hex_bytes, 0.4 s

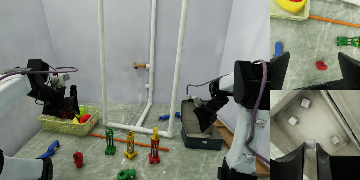R 342 438 632, -35 89 30, 68 2 74, 15. L -284 307 555, 24 66 71, 97 -21 -13, 89. Camera 520, 0 35 94, 100 0 0

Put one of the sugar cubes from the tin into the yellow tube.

86A6366AD6E39277A7FFF800800800800800800000
